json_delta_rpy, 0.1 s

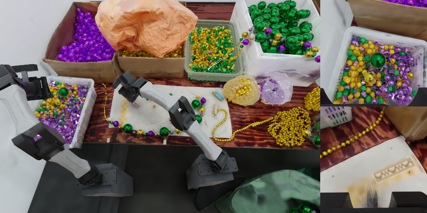R 418 121 39, 32 48 -82, 83 -56 -1, 16. L 367 503 221, 56 -1 -83, 0 -100 2, 51. Camera -124 -19 958, 46 -3 -89, -10 -100 -2

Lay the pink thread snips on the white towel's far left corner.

{"right": {"position": {"x": -0.6, "y": -0.4, "z": -0.7}, "rotation": {"roll": 0.1, "pitch": 0.3, "yaw": -0.1}, "grip": 0.55}}
